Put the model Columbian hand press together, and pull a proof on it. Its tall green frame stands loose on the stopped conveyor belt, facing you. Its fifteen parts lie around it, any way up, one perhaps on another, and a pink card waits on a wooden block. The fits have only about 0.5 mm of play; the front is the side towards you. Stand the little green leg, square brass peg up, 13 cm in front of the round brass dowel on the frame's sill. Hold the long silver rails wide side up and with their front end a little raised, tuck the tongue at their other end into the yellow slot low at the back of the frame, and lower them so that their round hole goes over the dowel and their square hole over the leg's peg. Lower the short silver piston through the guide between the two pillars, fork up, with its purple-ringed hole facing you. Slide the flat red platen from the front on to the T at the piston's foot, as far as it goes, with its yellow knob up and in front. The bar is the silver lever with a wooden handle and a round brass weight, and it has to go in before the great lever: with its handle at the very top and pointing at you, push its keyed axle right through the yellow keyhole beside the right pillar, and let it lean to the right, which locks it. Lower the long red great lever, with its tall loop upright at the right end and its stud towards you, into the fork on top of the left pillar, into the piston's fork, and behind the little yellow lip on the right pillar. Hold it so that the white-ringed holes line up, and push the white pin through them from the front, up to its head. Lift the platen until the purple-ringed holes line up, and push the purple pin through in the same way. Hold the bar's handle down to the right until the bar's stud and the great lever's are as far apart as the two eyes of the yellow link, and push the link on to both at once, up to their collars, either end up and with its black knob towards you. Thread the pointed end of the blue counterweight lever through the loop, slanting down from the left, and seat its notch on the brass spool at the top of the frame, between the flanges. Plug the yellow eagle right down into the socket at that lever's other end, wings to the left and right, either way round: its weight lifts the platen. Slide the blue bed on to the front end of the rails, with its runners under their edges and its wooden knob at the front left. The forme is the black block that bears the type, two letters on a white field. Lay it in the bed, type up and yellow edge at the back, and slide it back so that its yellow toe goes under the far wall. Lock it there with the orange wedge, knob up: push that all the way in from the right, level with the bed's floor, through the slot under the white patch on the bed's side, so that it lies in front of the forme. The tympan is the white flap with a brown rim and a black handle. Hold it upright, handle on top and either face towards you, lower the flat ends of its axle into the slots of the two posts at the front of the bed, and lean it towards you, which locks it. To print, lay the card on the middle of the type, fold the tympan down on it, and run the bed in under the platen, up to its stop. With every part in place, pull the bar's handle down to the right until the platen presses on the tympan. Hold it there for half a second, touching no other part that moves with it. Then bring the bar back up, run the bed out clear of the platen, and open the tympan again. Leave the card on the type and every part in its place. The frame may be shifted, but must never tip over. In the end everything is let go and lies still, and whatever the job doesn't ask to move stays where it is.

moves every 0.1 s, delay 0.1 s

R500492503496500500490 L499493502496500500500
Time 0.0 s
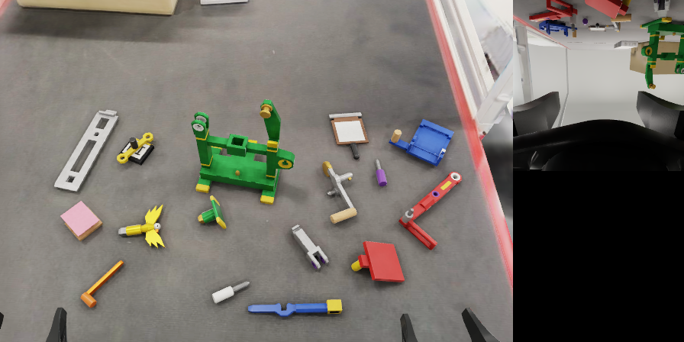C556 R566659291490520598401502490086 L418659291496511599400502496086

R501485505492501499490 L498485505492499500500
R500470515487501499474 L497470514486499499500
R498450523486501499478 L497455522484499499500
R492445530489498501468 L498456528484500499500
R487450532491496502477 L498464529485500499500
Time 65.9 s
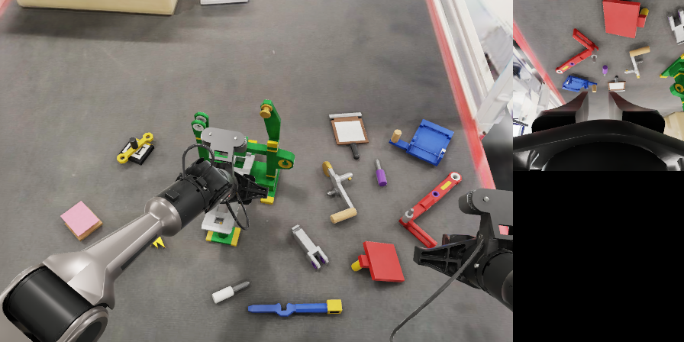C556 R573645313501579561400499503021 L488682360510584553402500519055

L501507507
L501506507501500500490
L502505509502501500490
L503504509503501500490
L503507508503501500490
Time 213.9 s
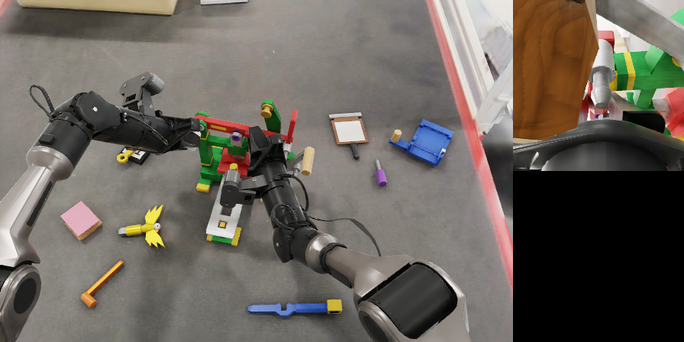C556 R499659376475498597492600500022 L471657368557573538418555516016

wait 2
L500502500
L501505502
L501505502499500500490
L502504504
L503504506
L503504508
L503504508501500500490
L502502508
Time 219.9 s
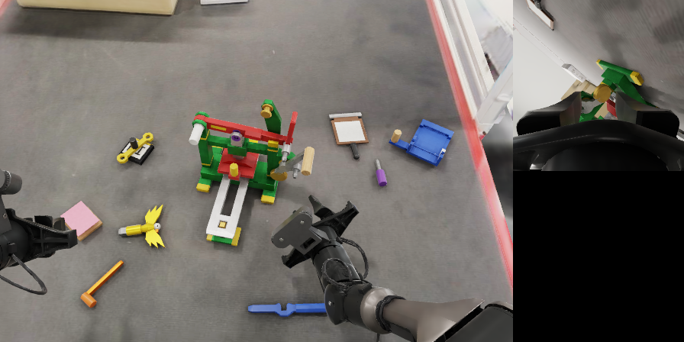C556 R524681348484543589433561458038 L422642316504575566400506500042

R530527522484512515500 L485509498500497506500
R536528522483514517500 L488509506498498505500
R539528521483515517500 L489509508498498505500
R541529519483516517500 L489509508498498504500
R543529517483517517500 L489509508498498504500
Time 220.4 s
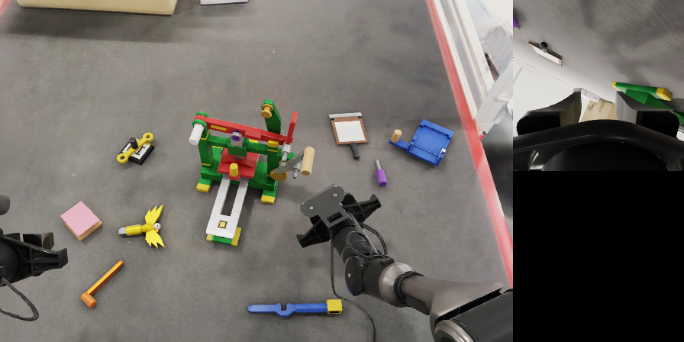C556 R538686357488554583414536464038 L420642312501573568400502498042

R545526516485517516500 L492508507498499503500
R547522515486518516500 L495507505
R533519510489513511500 L497504502
R532516508491513511500 L499501501
R531514508492512510500
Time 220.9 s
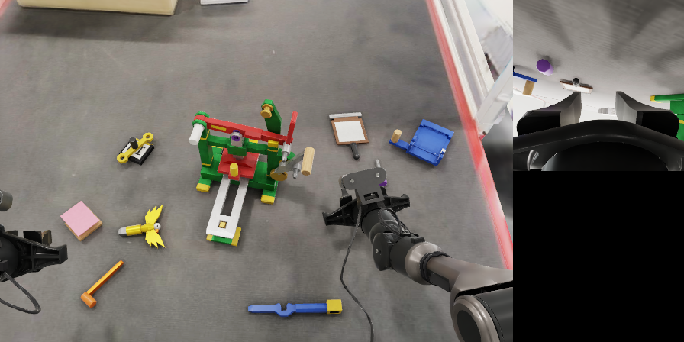C556 R552689362493561579404516479038 L418644314498574567400500497042

R533513508492513510500
R525513506493510507500
R521513503494508506500
R520513502494508506500
R521513501494508506500
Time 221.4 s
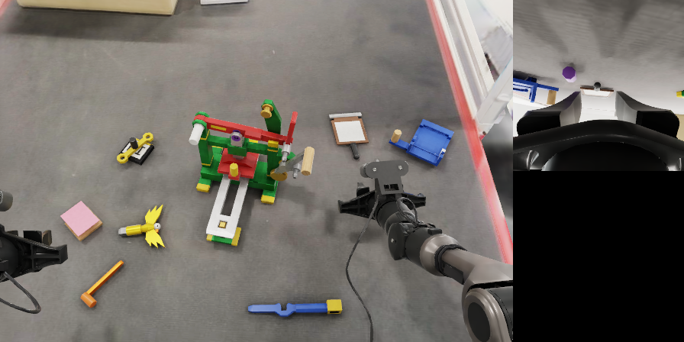C556 R560688365496563578401508488038 L418645314498574567400500497042

R520512501494508505500
R517512501495507505500
R516512501495506505500
R516511501495506505500
R516511500495506504500
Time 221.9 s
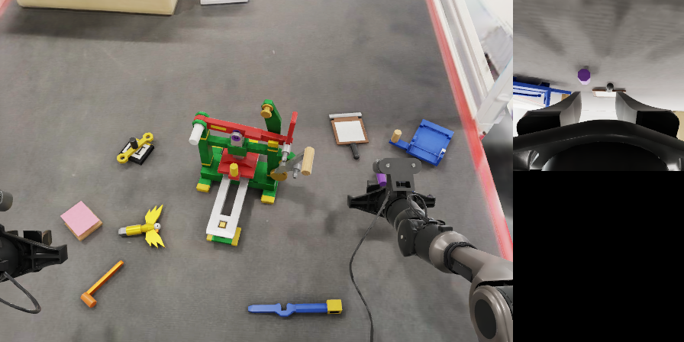C556 R565688366497564577400503494038 L418645314498574567400500497042

R514512500495506504500
R511512500496505503500
R509511500496504503500
R507512499496504502500
R507512499496504502500
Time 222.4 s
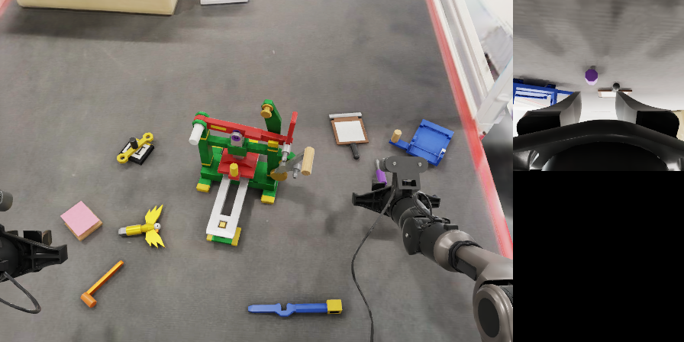C556 R567688366498564576400501496038 L418645314498574567400500497042

R507512499496504502500
R506512499496503502500
R506510499497502502500
R505507499498502502500
R502504499
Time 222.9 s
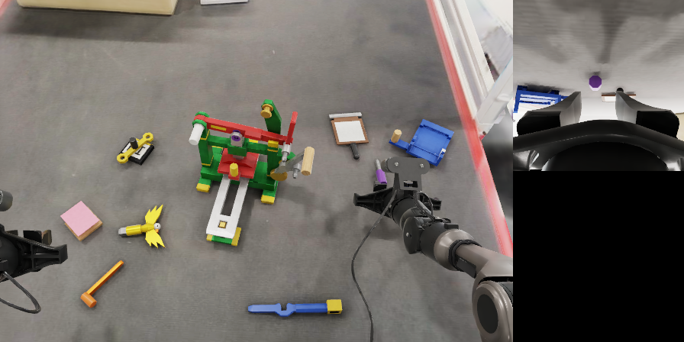C556 R569690366499566575400500499038 L418644314498574567400500497042

hold
hold
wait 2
R500498507501499499500
R500496513503499499500
R500499518503499499500
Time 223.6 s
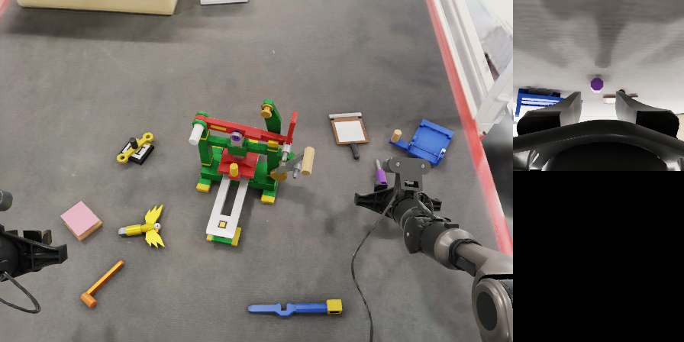C556 R569691367499566575400499499038 L418644314498574567400500497042

R500502518
R501502515
R501504510
R501504506501501500500
R501504505500501501500
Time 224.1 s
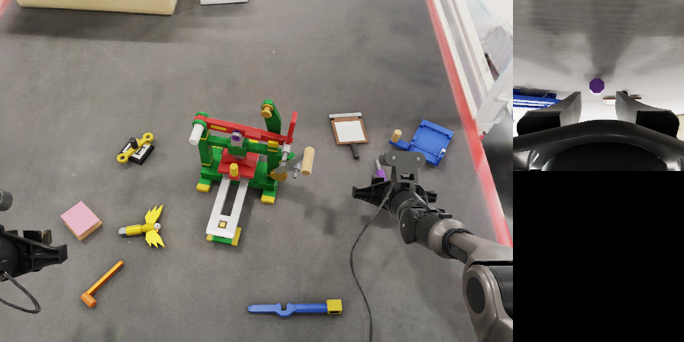C556 R569694372499566575400500498038 L418644314498574567400500497042

R501503505
R501502505501501501500
R501503504500501500500
R501499504
R501496504
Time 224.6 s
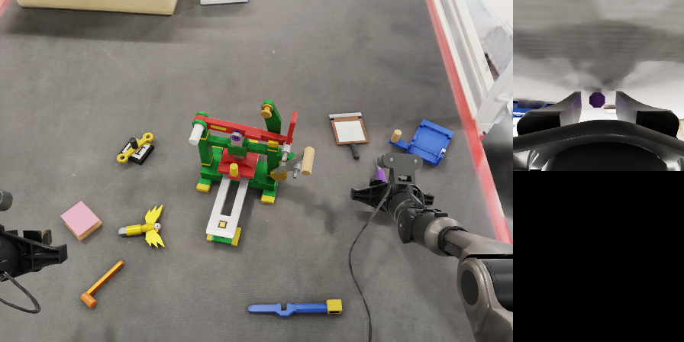C556 R569697373499568574400499500038 L418644314498574567400500497042

R500495502
R500496501
R500496501
R500496501
R500497501
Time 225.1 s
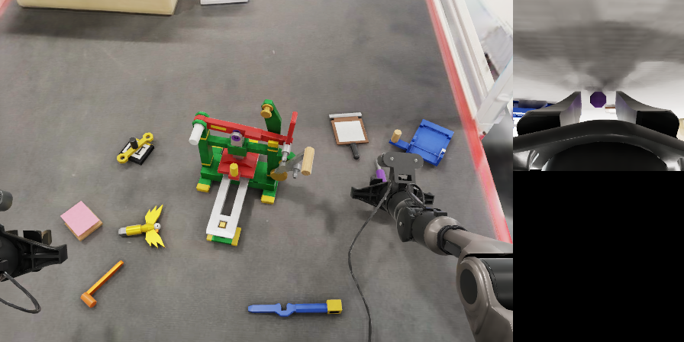C556 R569697373499567574400499500038 L418644314498574567400500497042

R499497501
R499497501
R499497501
R499497500
R499498500
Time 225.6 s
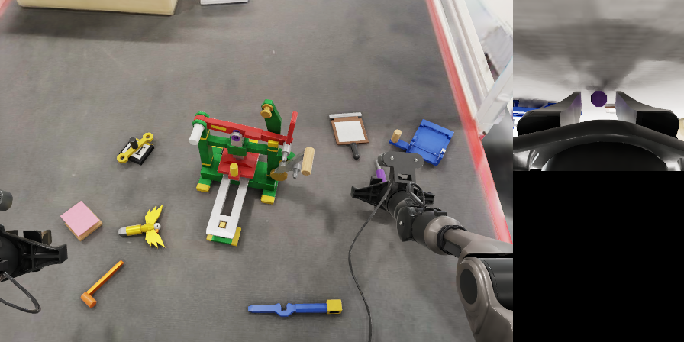C556 R570697373500567574400499500038 L418644314498574567400500497042

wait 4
R500499500500500500463
R500499500500500500463
R500500500500500500479
R500500500500500500485
R500500500500500500485
